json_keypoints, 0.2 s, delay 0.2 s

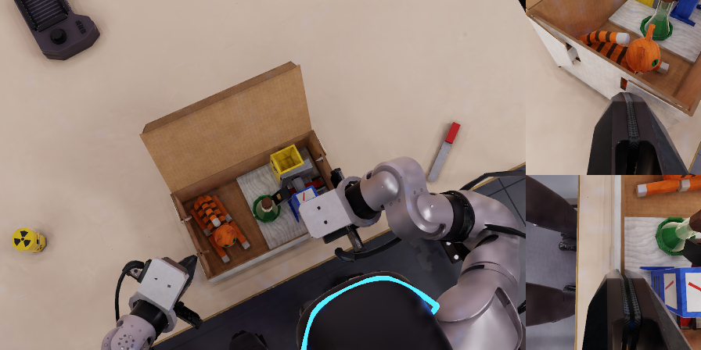R 188 -50 74, -3 58 -81, 100 2 -2, 2. L 219 138 68, 48 -67 -57, -81 -59 1, 0. Camera 123 67 918, 20 -9 -98, -41 -91 0
{"right": {"points": [191.4, -119.2, 171.9, 176.8, -49.9, 74.4, 199.2, -49.5, 73.9]}, "left": {"points": [162.2, 218.5, 136.4, 211.1, 132.4, 67.8, 227.3, 144.2, 67.5]}}

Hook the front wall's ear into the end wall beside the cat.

{"right": {"points": [191.4, -119.2, 171.9, 178.0, -49.9, 74.3, 198.0, -49.5, 73.9]}, "left": {"points": [181.8, 219.9, 136.3, 231.7, 135.1, 66.9, 247.8, 147.1, 66.7]}}
